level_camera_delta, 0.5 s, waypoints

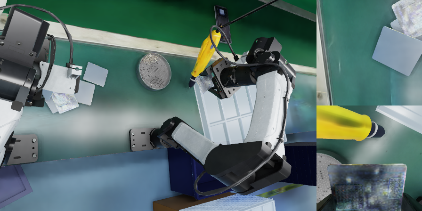R 521 542 211, 7 99 15, 64 7 -76, 57. L 39 589 173, 27 90 34, 3 34 -94, 94. Camera 702, 52 84 18, 85 -53 0

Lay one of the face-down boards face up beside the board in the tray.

R579525500504527495494 L514538483489539520499
